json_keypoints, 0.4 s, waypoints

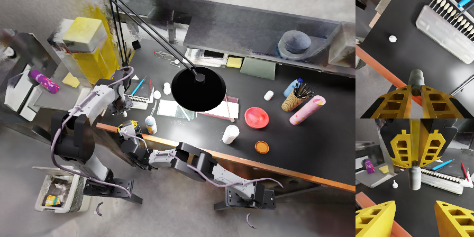R 282 267 70, 90 43 -11, 43 -90 0, 47. L 344 296 104, 18 15 -97, 52 -85 -4, 10. Camera -99 -1 908, 46 3 -89, 7 -100 0
{"right": {"points": [174.3, 216.1, 83.3, 267.8, 297.2, 69.6, 296.3, 237.1, 69.8]}, "left": {"points": [322.8, 277.7, 220.9, 351.9, 283.3, 103.6, 336.2, 309.0, 104.8]}}

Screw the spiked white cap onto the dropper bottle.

{"right": {"points": [175.2, 217.6, 82.0, 268.6, 298.7, 68.3, 296.9, 239.6, 68.9]}, "left": {"points": [318.1, 280.6, 225.1, 348.9, 285.8, 108.5, 336.3, 307.3, 108.8]}}
